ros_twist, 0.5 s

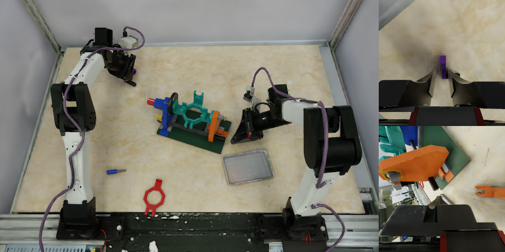R 280 -146 53, 6 82 -57, 21 -57 -79, 0. L 589 253 23, 49 -32 -81, -53 -85 1, 34. Camera -167 -35 953, 49 4 -87, 1 -100 -4

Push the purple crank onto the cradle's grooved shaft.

right_twist: {linear: {x: 0.000, y: 0.000, z: 0.000}, angular: {x: 0.00, y: 0.00, z: 0.00}}
right_gripper: {position: 0.000}
left_twist: {linear: {x: -0.001, y: 0.000, z: 0.000}, angular: {x: 0.00, y: 0.00, z: 0.00}}
left_gripper: {position: 0.034}
